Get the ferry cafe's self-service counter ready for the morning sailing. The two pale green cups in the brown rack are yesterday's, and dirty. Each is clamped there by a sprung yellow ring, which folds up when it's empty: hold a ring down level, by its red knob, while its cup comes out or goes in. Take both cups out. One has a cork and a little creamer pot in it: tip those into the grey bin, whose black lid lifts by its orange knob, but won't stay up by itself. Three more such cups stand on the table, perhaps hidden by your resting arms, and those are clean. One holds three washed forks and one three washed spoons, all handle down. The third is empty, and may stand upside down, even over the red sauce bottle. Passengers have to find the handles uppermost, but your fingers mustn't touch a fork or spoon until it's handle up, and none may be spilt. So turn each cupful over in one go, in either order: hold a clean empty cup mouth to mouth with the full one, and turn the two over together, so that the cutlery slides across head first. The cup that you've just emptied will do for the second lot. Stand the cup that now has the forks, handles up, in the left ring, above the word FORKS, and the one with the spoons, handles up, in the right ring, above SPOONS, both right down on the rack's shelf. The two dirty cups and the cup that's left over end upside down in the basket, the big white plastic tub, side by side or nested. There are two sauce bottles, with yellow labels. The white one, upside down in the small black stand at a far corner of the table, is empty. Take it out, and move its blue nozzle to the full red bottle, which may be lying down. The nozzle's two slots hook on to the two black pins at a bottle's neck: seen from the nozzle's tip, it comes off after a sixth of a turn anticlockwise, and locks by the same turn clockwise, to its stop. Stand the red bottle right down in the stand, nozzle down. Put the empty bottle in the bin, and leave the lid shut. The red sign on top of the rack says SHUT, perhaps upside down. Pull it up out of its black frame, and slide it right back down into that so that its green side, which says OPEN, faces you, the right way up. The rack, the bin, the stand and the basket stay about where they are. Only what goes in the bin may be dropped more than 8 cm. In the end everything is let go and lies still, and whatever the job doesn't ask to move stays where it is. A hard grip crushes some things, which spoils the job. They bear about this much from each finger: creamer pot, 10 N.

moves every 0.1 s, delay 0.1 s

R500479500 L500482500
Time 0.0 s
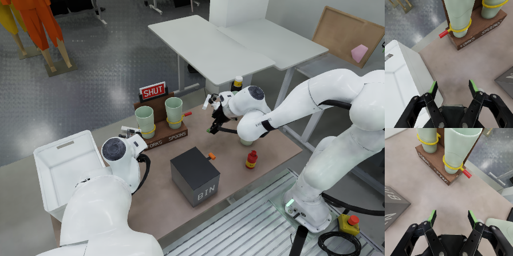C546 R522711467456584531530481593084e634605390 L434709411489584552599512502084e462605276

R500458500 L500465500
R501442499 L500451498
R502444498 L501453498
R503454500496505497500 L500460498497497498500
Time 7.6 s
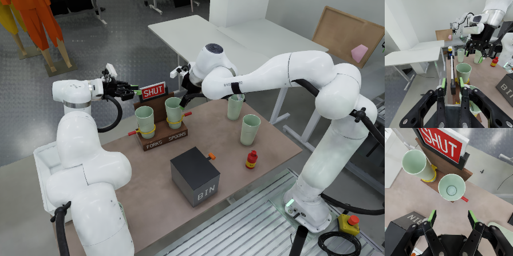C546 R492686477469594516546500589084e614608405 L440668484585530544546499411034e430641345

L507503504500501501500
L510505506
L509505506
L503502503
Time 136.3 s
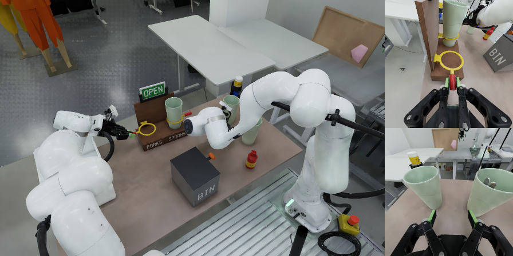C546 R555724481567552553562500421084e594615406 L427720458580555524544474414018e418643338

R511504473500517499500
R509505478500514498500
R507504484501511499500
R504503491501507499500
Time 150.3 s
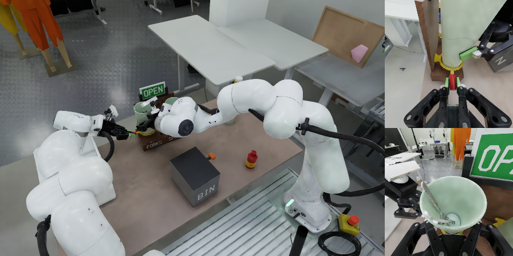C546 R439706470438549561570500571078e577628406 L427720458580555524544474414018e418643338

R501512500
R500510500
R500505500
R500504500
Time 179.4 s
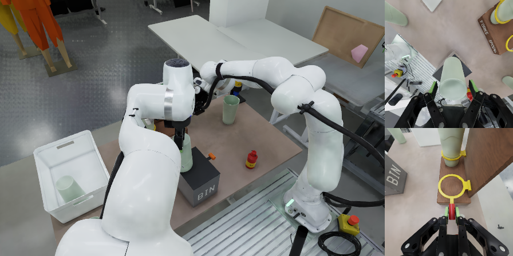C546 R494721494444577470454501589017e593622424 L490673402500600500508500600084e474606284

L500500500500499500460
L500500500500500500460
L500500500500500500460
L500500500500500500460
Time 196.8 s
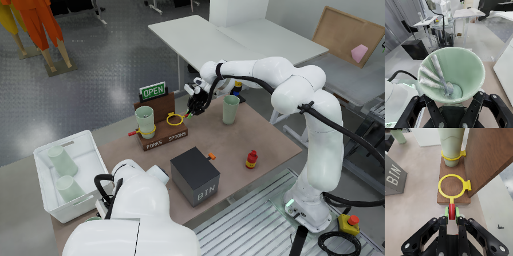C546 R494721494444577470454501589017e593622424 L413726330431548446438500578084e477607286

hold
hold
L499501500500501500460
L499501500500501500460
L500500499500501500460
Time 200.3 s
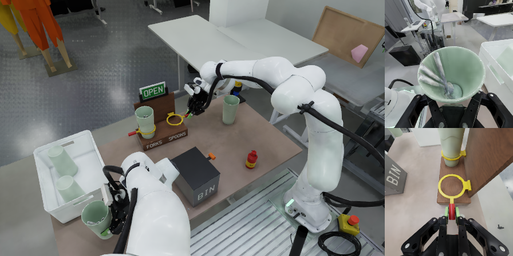C546 R494721494444577470454501589017e593622424 L417711343420548464459499591078e485610270

L511490529500515500490
L512489530500515500490
L513488529500515500490
L513490529500514500490
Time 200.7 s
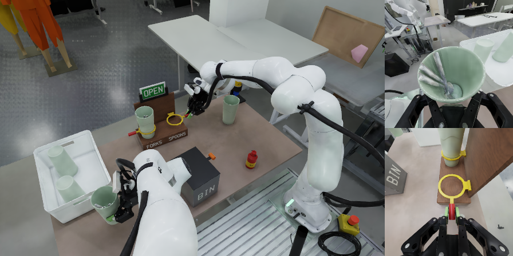C546 R494721494444577470454501589017e593622424 L422708354414548480477500597078e485611266

L513490530500514500490
L513492530500514500490
L513492530500514500490
L513492530500513500490
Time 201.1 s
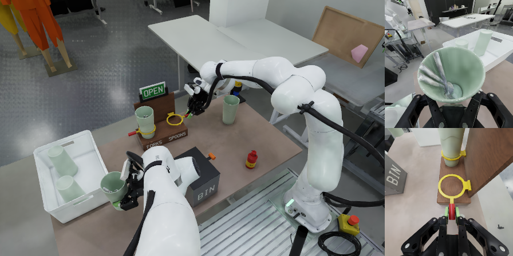C546 R494721494444577470454501589017e593622424 L428704369412548501501500600078e485611264

L514492531500513500490
L514494531500513500490
L514495530500512500490
L514495530500512500490
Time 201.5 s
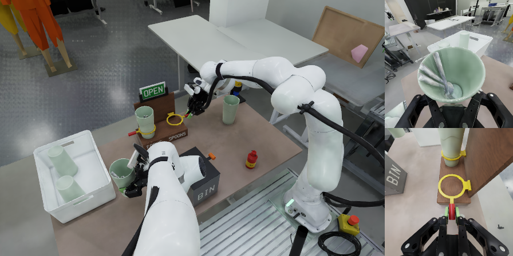C546 R494721494444577470454501589017e593622424 L433701380414548516518499598078e484611265

L515494532500512500490
L514495532500511500490
L513495531500511500490
L514495532500511500490
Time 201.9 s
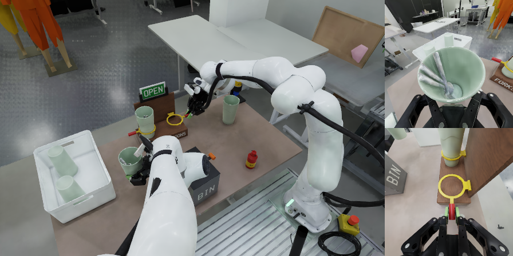C546 R494721494444577470454501589017e593622424 L439699394418548530534499594078e483609270

L514494531500510500490
L514495532500510500490
L514495533500510500490
L513496532500509500490
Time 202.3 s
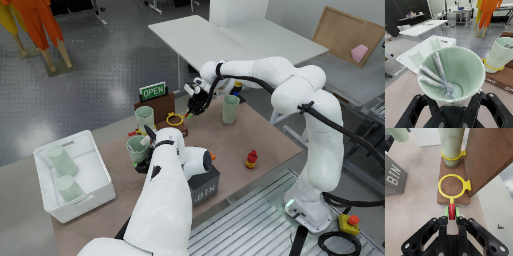C546 R494721494444577470454501589017e593622424 L446696409424548544550499587078e480608277

L514495532500509501490
L514495532500509501490
L514495532500508500490
L514495533500508500490
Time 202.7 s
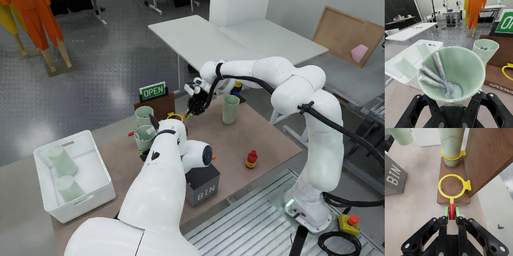C546 R494721494444577470454501589017e593622424 L451694422430548553560499580078e476607286

L514495533500508500490
L513495532500508500490
L513495532500507500490
L514495533500507500490
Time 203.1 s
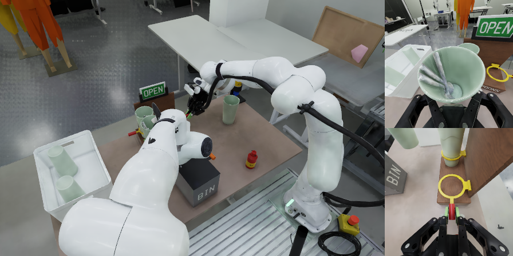C546 R494721494444577470454501589017e593622424 L456692434435548560568499574078e471607294

L514496533500506500490
L513495532500506500490
L514495532500506501490
L514495533500506500490
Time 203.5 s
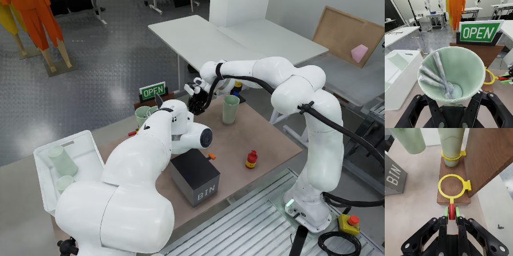C546 R494721494444577470454501589017e593622424 L461691448441548565574499567078e463608305

L514495533500505500490
L513496533500505500490
L514496532500504501490
L515497533500504501490
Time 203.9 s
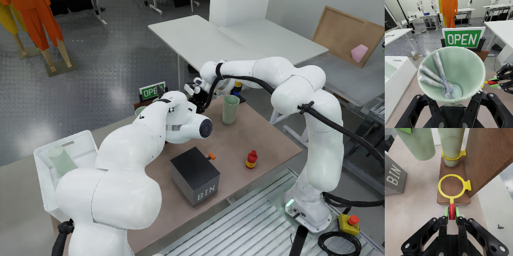C546 R494721494444577470454501589017e593622424 L466689463446548570579499561078e456613318

L514497533500504500490
L513499534500504500490
L512500533500503500490
L510500520
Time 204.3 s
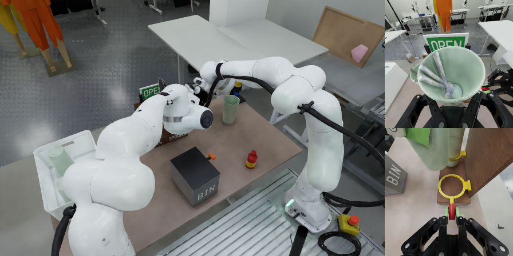C546 R494721494444577470454501589017e593622424 L470689475450548572581499558078e452619328

L509501516500502501490
L508501516
L510504520
L507504513
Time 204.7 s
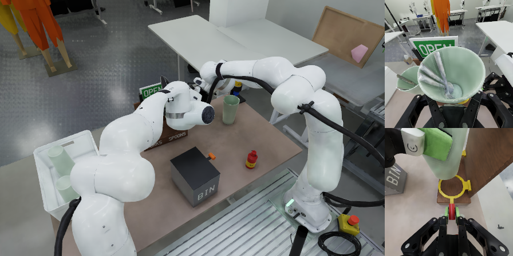C546 R494721494444577470454501589017e593622424 L472691483450548573582499557078e451624335

L505502507500502500490
L505503505
L505507505
L505506505
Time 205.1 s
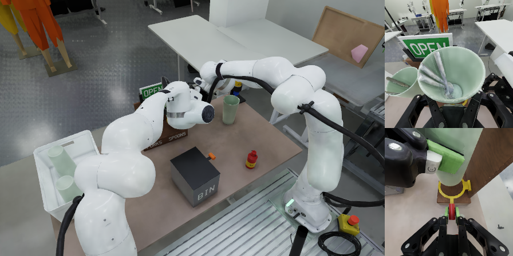C546 R494721494444577470454501589017e593622424 L473694486451548573583500556078e451627339

L505503504
L505503504
L505505504
L505504504
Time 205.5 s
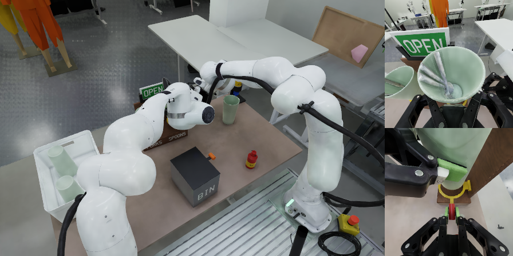C546 R494721494444577470454501589017e593622424 L473697488451548573583500556078e451629341

L504500502
L504497501
L504497500
L504498500
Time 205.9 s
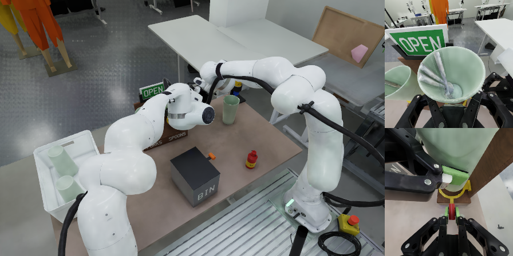C546 R494721494444577470454501589017e593622424 L474698489451548573583499556078e451631342

L504498499
L504498499
L502498500
hold
hold
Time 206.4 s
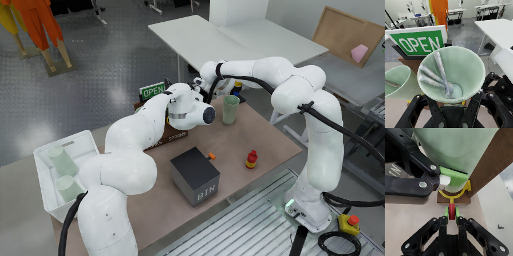C546 R494721494444577470454501589017e593622424 L474697489452548573583499556078e451631342

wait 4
L501512499
L501522498500501500490
L501522499
L500516501
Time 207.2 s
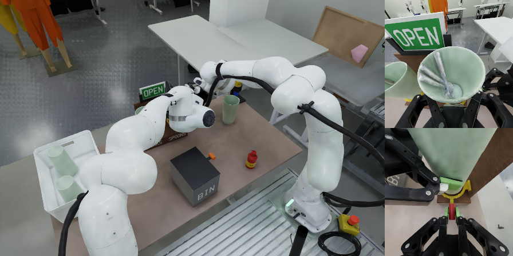C546 R494721494444577470454501589017e593622424 L475703488452548573584500555078e451631343

L500511502
L501513502
L501512502
L500506502
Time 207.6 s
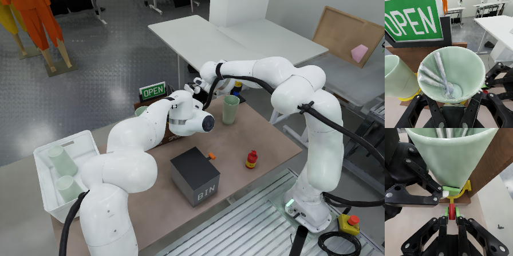C546 R494721494444577470454501589017e593622424 L475708488452548573584500555078e451633344

L500505501
L500507501
L500509501
L500508501
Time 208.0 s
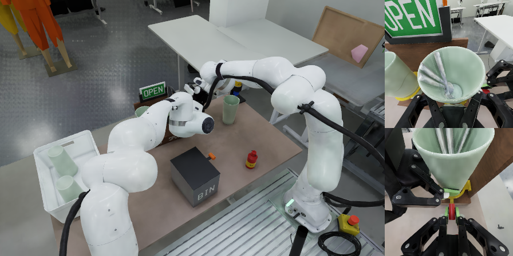C546 R494721494444577470454501589017e593622424 L475711488452548573584500554078e451634345

L500504501
L500502501
hold
hold
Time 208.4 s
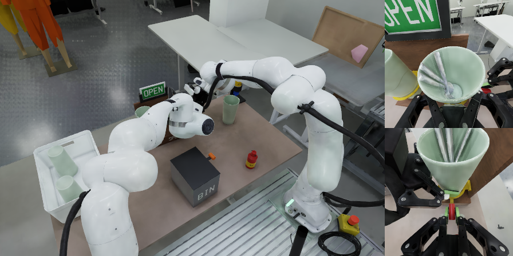C546 R494721494444577470454501589017e593622424 L475712488452548574584500554078e451635346

hold
hold
hold
R500500500500500501540 L500501501500500500514
R500500500500500501540 L500501501500500500506
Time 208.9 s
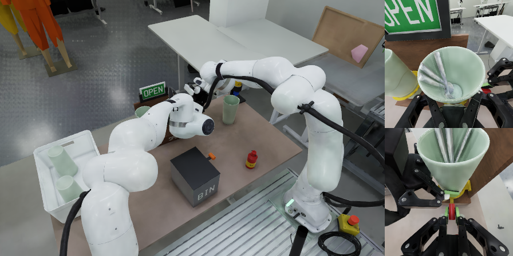C546 R494721494444577470454501589017e593622425 L475712488452548574584500555078e451635346

R500500500500500500540 L500501501500500500506
R504502499499500499540
R503500499499500500535
R502500499499500500526
